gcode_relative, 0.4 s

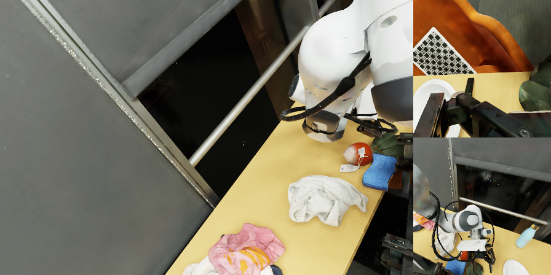R 406 -302 91, -61 -38 -70, 3 87 -50, 88. Camera 310 365 743, 69 -44 -58, -72 -52 -46

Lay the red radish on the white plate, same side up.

G91 G1 X11.8 Y38.0 Z2.3 A11.3 B-4.3 C5.7 S88.0
